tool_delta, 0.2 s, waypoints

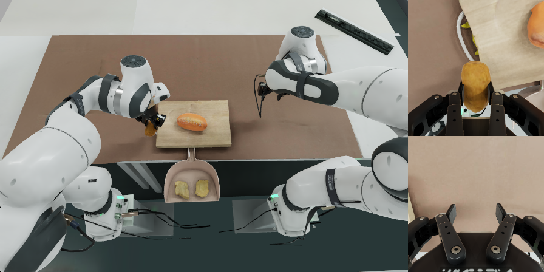R 310 794 567, 1 100 0, 100 -1 3, 68. L -201 819 434, -3 100 -9, 97 1 -26, 37. Camera 920, 2 90 43, 100 -2 0

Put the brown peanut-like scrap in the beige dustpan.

R500500500500500500499 L466584498498496487463
